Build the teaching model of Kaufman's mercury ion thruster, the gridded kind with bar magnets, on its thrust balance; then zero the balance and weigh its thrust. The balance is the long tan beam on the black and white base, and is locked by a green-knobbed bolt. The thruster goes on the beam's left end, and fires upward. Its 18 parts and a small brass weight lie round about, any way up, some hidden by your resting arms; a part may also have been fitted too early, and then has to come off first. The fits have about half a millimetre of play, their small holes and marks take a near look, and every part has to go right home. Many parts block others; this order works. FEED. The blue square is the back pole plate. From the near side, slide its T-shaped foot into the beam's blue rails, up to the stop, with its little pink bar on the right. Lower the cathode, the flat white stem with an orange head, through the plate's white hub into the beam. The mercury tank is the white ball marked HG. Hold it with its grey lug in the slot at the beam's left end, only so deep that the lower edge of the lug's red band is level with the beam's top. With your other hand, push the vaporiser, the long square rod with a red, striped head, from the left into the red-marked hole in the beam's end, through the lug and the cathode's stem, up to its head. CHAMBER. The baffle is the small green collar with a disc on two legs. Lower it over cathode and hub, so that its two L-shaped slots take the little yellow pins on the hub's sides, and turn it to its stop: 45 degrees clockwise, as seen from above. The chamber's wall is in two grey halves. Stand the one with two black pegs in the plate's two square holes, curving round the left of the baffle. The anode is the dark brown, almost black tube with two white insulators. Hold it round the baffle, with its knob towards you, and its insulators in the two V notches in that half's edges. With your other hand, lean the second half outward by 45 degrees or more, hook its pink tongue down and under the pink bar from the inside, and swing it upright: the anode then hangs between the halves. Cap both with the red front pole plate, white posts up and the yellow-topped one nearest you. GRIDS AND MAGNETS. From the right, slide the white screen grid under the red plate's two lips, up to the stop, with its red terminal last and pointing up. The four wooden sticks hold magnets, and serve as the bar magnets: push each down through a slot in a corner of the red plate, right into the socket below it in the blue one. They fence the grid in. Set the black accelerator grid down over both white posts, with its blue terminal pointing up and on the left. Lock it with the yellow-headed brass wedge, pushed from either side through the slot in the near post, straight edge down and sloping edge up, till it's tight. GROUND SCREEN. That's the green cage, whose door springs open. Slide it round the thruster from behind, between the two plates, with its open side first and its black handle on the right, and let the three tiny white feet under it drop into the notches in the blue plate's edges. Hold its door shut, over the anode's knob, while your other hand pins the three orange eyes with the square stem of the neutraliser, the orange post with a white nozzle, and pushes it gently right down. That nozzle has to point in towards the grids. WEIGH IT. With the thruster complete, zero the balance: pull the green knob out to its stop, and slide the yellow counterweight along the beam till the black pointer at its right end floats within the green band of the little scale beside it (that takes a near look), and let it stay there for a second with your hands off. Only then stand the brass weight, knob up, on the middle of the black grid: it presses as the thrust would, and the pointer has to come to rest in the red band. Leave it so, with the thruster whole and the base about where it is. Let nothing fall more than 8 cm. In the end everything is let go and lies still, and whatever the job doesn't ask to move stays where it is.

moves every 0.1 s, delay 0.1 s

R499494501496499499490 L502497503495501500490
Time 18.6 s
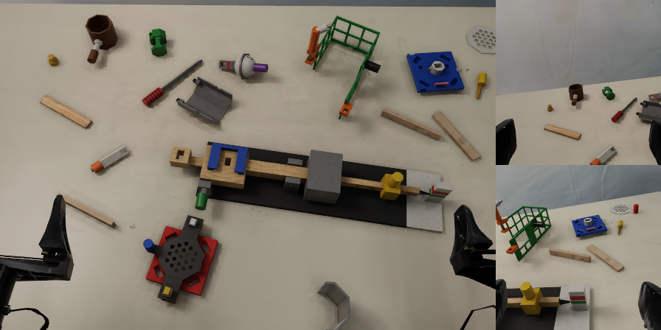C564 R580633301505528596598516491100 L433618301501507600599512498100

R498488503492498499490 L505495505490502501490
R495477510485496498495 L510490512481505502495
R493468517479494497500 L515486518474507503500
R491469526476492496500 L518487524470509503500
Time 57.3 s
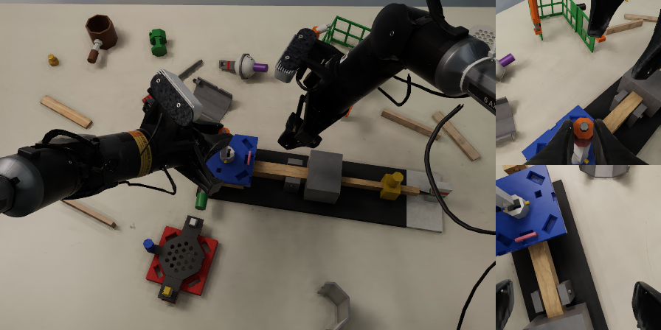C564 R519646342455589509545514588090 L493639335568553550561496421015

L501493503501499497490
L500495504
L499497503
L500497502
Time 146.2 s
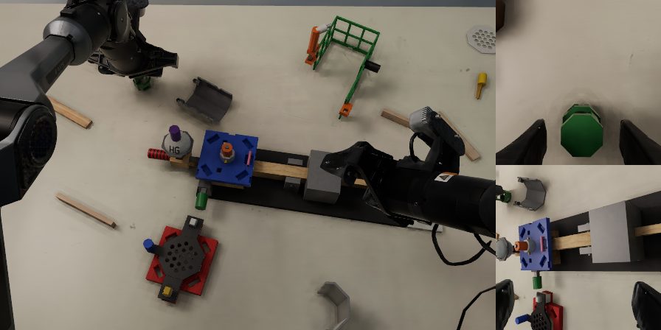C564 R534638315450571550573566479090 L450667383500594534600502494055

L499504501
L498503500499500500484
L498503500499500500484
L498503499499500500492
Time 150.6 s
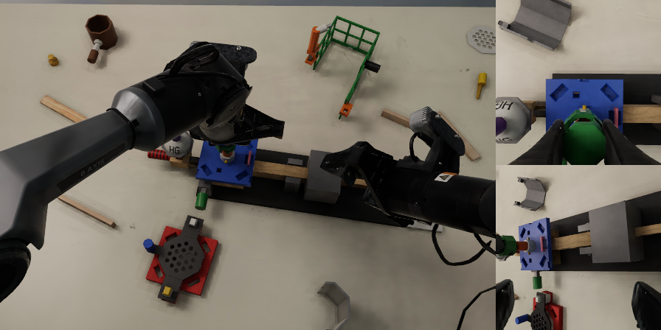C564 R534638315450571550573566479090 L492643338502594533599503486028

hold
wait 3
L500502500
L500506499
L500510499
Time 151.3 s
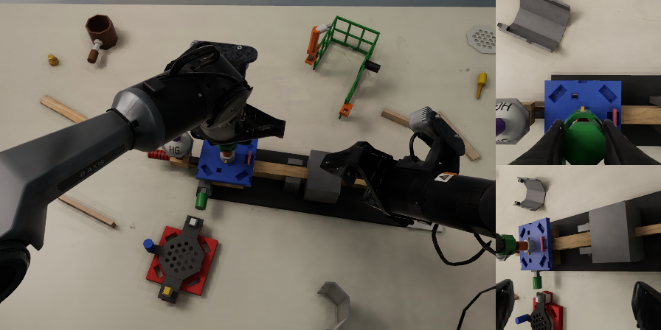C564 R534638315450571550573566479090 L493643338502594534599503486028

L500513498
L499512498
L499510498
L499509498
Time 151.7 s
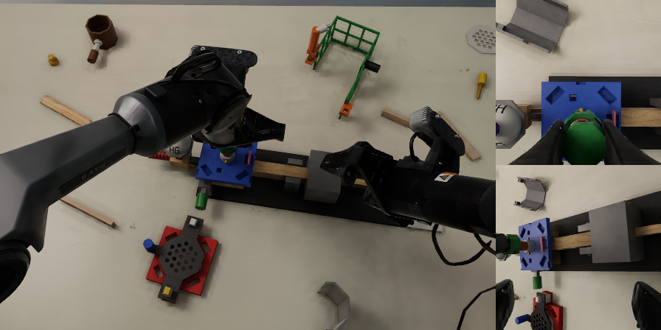C564 R534638315450571550573566479090 L493645338503594535599502486028

L499510498
L499510499
L498511499
L498510498
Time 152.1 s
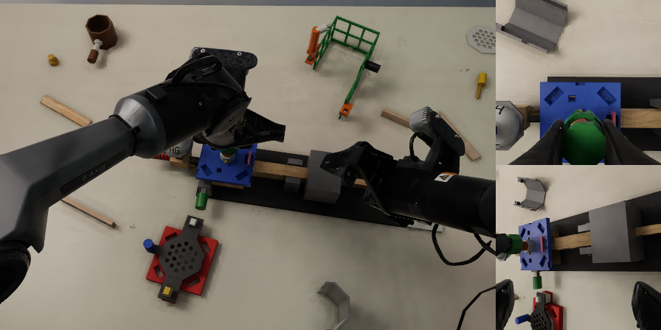C564 R534638315450571550573566479090 L493645338504593536599502486028

L498510498
L498509498
L498508498
L498509498
L498509498
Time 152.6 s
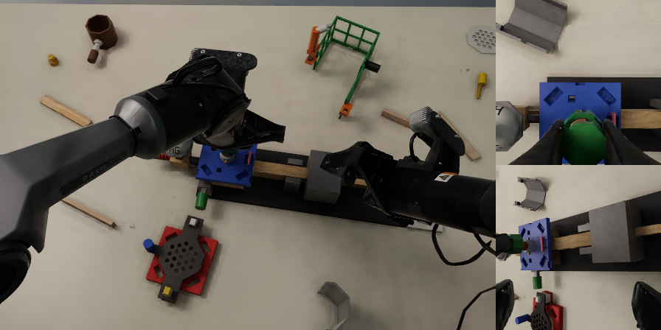C564 R534638315450571550573566479090 L493646338503593536599502486028

L498507499
L499504499
hold
hold
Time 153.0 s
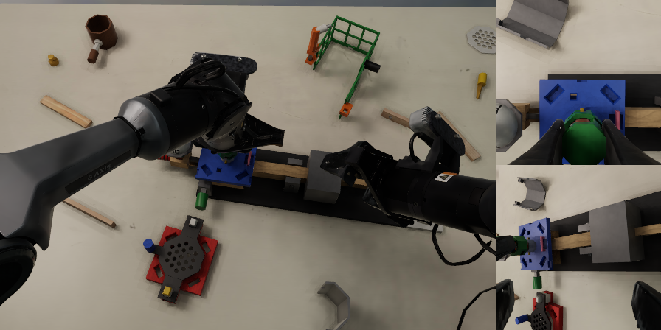C564 R534638315450571550573566479090 L493648337502594534599503486028

hold
L501500499503499502490
L501501497506499505490
L502502497508499505490
L502502498508500505490
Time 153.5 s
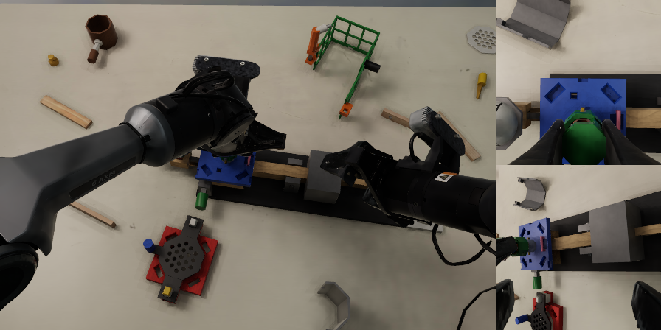C564 R534638315450571550573566479090 L493648337499593538599507486028

L501502500505500503490
L501503500
L499503500
L499503500
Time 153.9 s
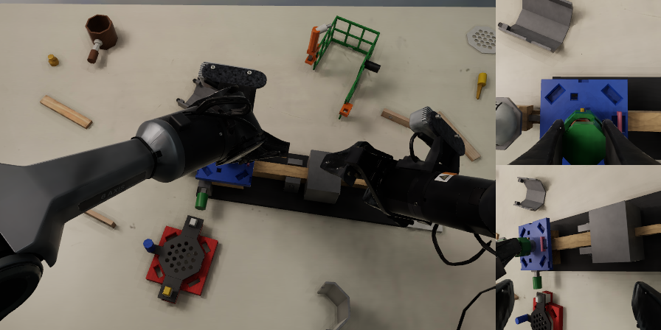C564 R534638315450571550573566479090 L493649336496590543598511487028

L498502501
L497502502
L497502503
L496502503
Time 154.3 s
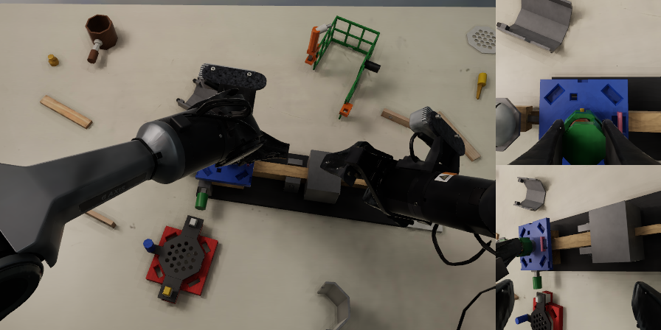C564 R534638315450571550573566479090 L493649336496590543598511486028

L497502503498499499490
L497502503497499498490
L498502503495500496490
L498500503494500496490
L498499502494500496490
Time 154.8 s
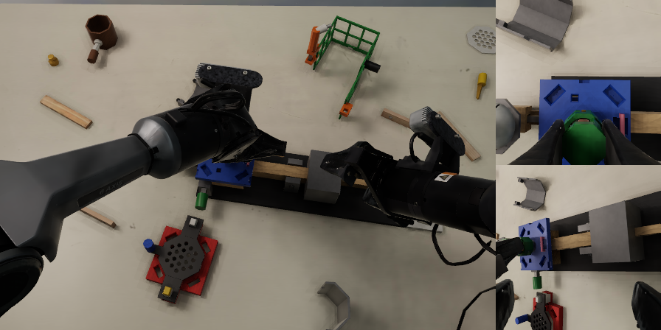C564 R534638315450571550573566479090 L492650337498592540599508487028

L499499502494500496490
L500501501496500497490
L501504499
L501503500
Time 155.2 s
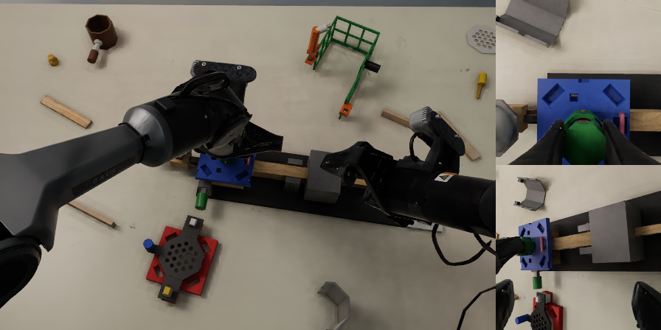C564 R534638315450571550573566479090 L492651337502594535599503486028

hold
hold
hold
hold
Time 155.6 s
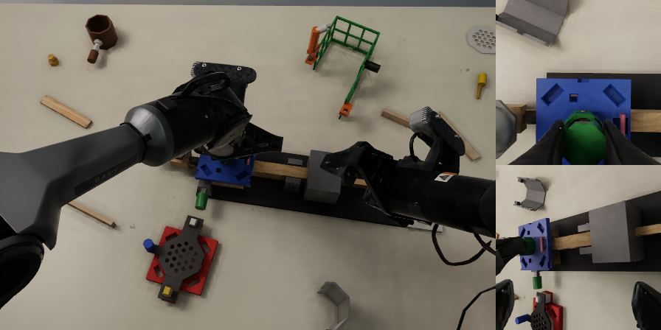C564 R534638315450571550573566479090 L492652337502594535599503486028

L500501500499500499507
L499503501
L500504501
L501505500
L500504500
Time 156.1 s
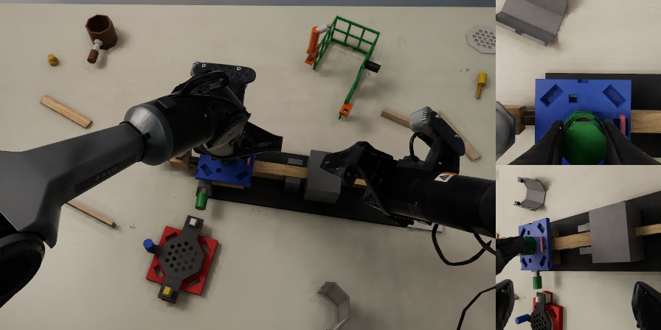C564 R534638315450571550573566479090 L492652337502594534599503486028

L500502500
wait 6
L500501500500503499500
L500501500500505500500
L501501500500510500500
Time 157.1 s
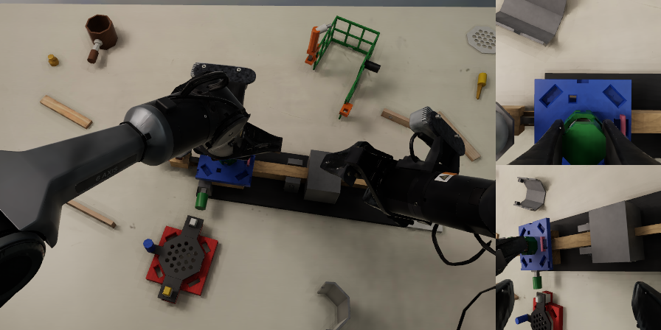C564 R534638315450571550573566479090 L492653337503594534599502485028

L502501500500514500500
L502500500500517500500
L502500500500518500500
L502501500501518500500
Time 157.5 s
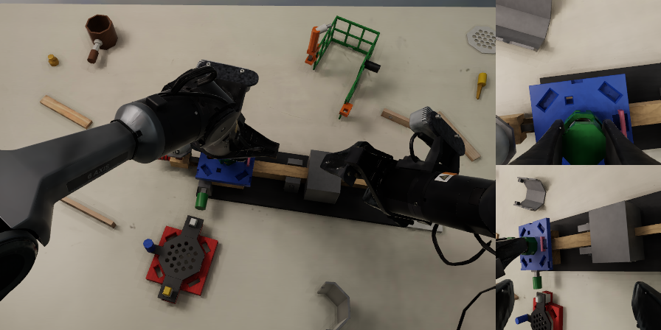C564 R534638315450571550573566479090 L493653337508594533596502471028

L502501500501518500500
L502501500501518500500
L502501500500518500500
L502501500500517500500
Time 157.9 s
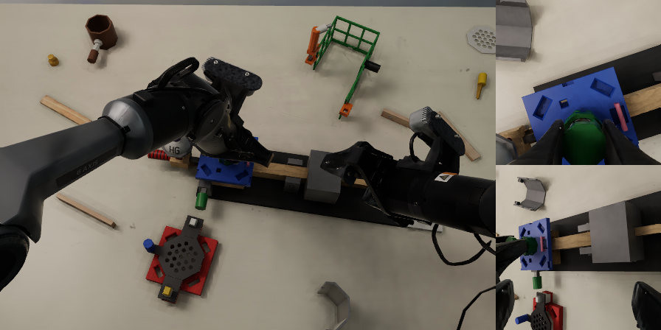C564 R534638315450571550573566479090 L493653337515594531588502452028

L502501500501517500500
L501501499501517500500
L502501499501517500500
L502501499500517500500
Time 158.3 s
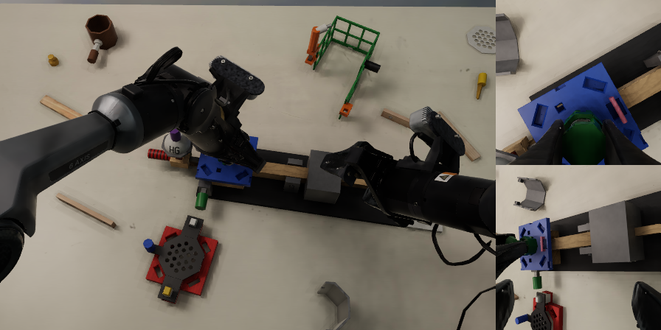C564 R534638315450571550573566479090 L494653337520594527577502437028

L501501499500517501500
L501501499500517501500
L502500499500517501500
L502500500500515500500
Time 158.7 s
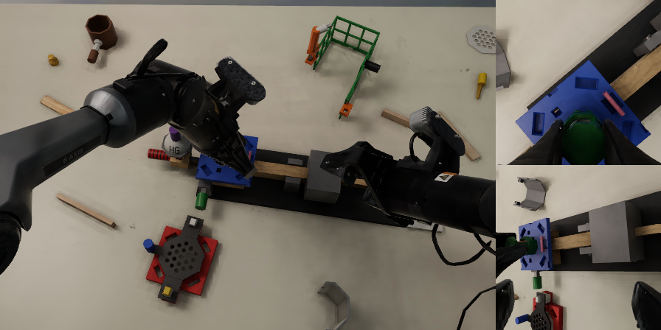C564 R534638315450571550573566479090 L494653337525594524565502424028

L501501500500512500500
L501501500499507500500
L502501500499504501500
L501501500500504501500
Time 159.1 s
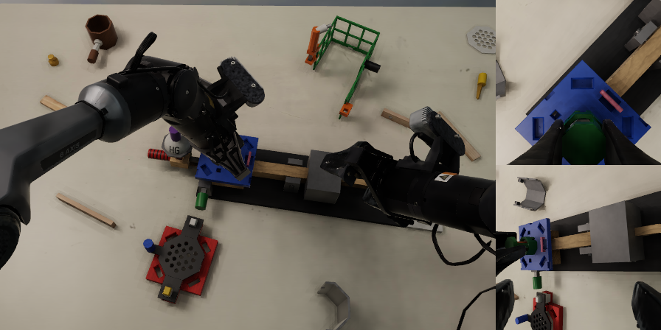C564 R534638315450571550573566479090 L494653336528594521557501418029

L501501500500504501500
L500501500500504501500
L500500500500501500490
L500499501500498498490
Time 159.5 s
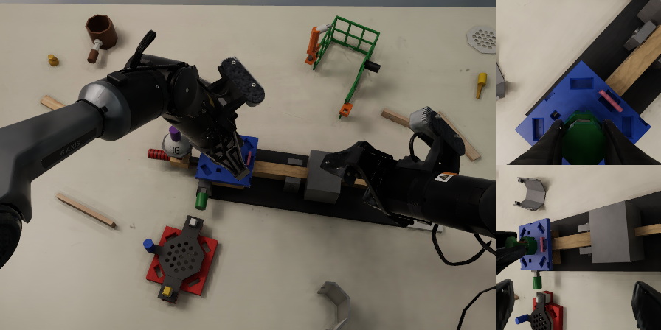C564 R534638315450571550573566479090 L494653336529594520556501417028

L500499500500498498516
L500499500500499499517
L500499500500498499511
L500497499500497498500
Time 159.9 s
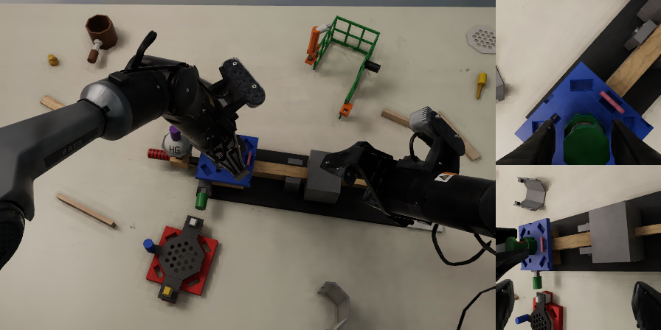C564 R534638315450571550573566479090 L494654337529594520555501416043

L500496499500497498500
L500495499500497498500
L500495499
L498490499
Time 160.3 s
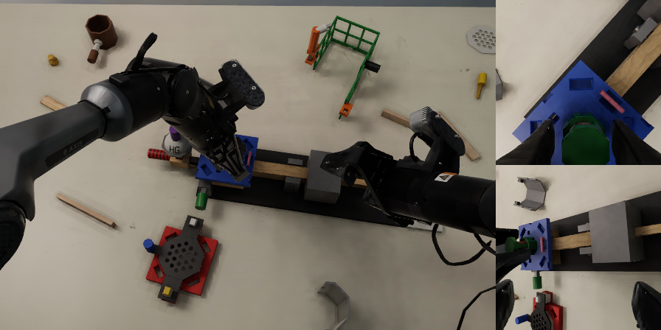C564 R534638315450571550573566479090 L494654336529594520555501417044

L496487498
L493479496
L491474493
R494497509502496498487 L489468497500501498540
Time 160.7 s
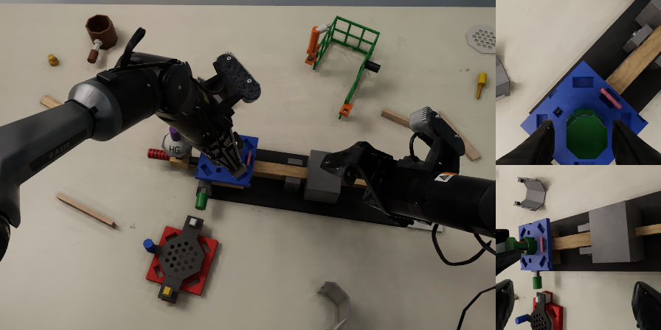C564 R534638315450571550573566479090 L493649336530593521557500418044

R488493517504492495487 L489464503503502496540
R476490533508484491493 L487462514508505491531
R467488545511478487500 L488462521512507487512
R459492552514473485500 L481477519512507487500
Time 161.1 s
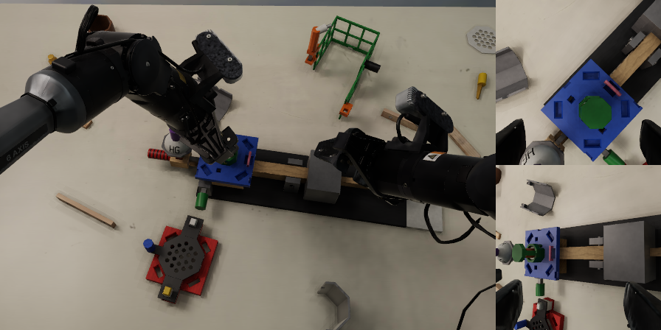C564 R530636323450570550578562490077 L489638338536590525557500418087

R456496554515471484500 L475493515512506490500
R453504553515470483500 L466515505509504494500
R452509552515470483500 L461529498507503497500
R451517549515470483500 L459535492505501500500
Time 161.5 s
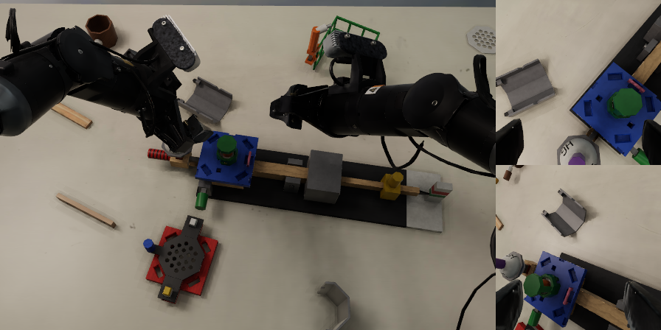C564 R515635341447571546584547525077 L479638342547582533553503415089

R450522547516470483500 L458535489505500501500
R450529543516471484500 L466527490505499502500
R450534540516471484500 L474520491505500502500
R452538534516471484500 L486509496503500501500
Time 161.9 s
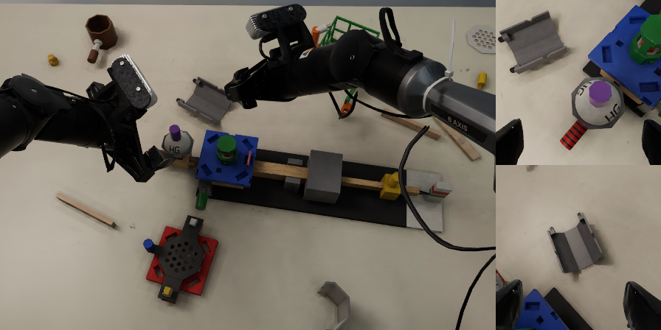C564 R498643358444572542577525559077 L465649338546581537555507416089

R454541530516472484500 L495503498
R464536521513477487500
R473529514510482490500
R485517506505490495500
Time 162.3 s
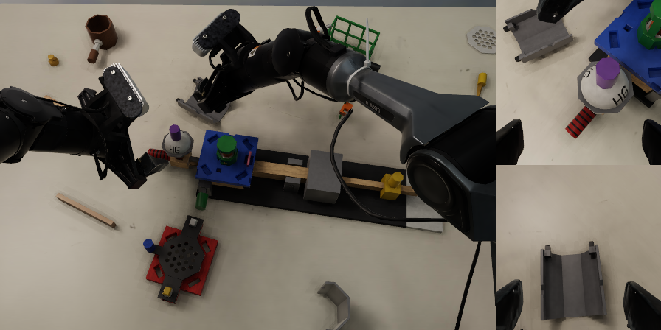C564 R484656367444574538558503581077 L463650337545580539555509417089

R492507502502495498500
R497501501
R498499501
hold
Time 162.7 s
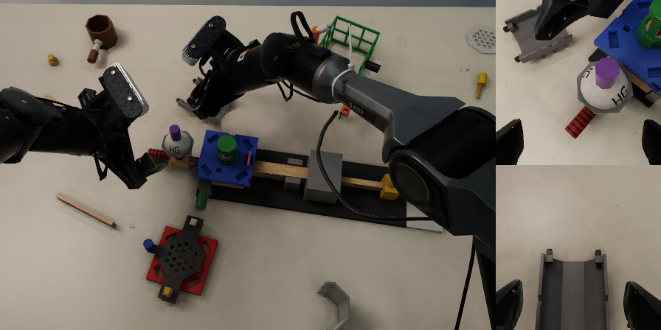C564 R482659368444574537554499584077 L463650337545580539555509417089

hold
R499502499
hold
hold
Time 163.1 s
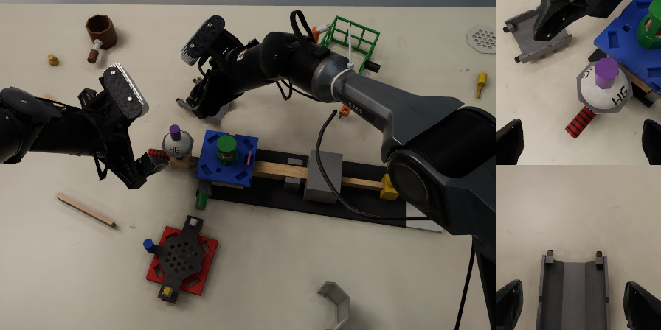C564 R481659368444574536553499585077 L463650337545580539555509417089

hold
hold
hold
R497503502500500500516
R494506504500500500516
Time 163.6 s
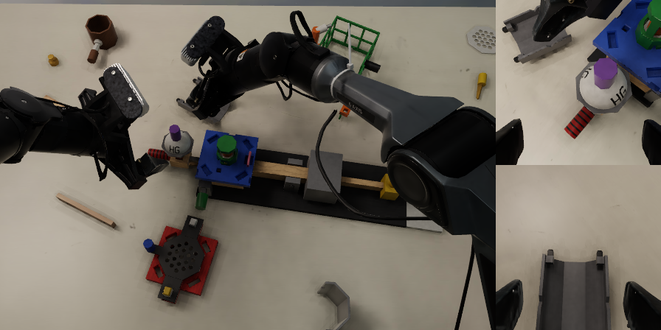C564 R481659368444574536553499585080 L463650337545580539555509417089

R491513507500500500508
R490519508
R491524506
R494526503
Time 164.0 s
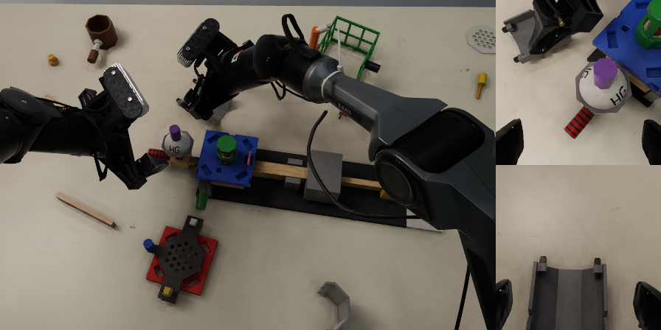C564 R479664370444574536552498585092 L463650337545580539555509417089

R496522503
R497517504
R498510504
R498507502
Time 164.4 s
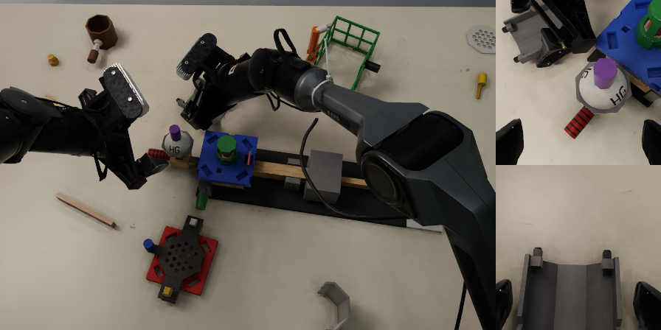C564 R478672370444575535552498586092 L463650337545580539555509417089

R499503502
R499501501
R500501501500502501483
R500501501500502501483
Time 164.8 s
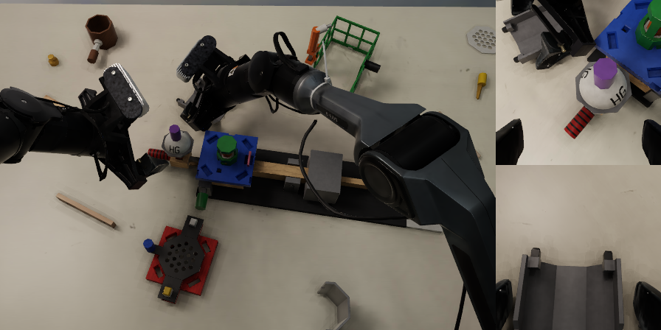C564 R478673371444575535551498586088 L463650337545580539555509417089

R500501501500502501492
hold
hold
hold
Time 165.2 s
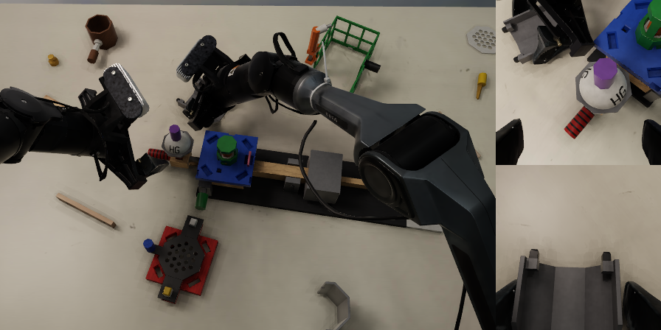C564 R478673371444574536552498585076 L463650337545580539555509417089

R500501500500501500460
R500500500500500500460
R500500500500500500460
R500500500500500500460
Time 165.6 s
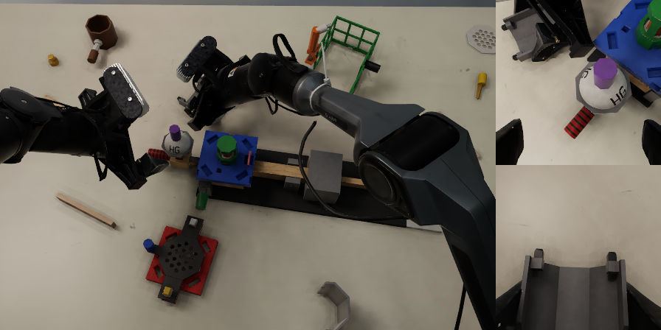C564 R478673371444574537553498585065 L463650337545580539555509417089

R500500500500500500460
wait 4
R501495500
R501489501
R501478500499501500490
R501467498499501501490
